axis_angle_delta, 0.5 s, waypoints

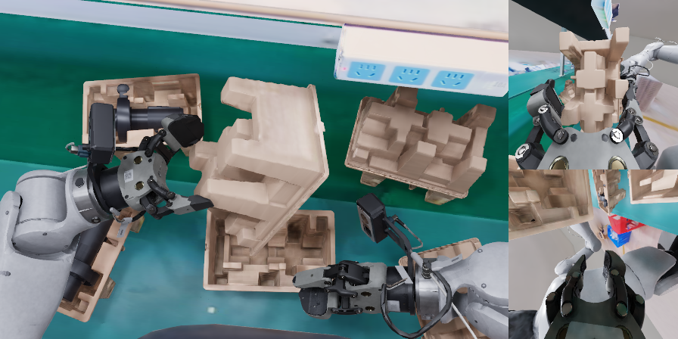R 270 -53 301, -6 94 -32, -34 -33 -88, 32. L 405 91 382, 33 -90 28, -93 -27 24, 110. Camera 186 2 1042, 31 4 -95, 12 -99 0

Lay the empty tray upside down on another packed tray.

right position: 4.1 -2.8 -6.2; rotation: -0.90 -0.37 0.22 34.9; gripper: 3.2
left position: 12.4 7.1 -8.2; rotation: 0.97 -0.25 -0.04 31.7; gripper: 10.3
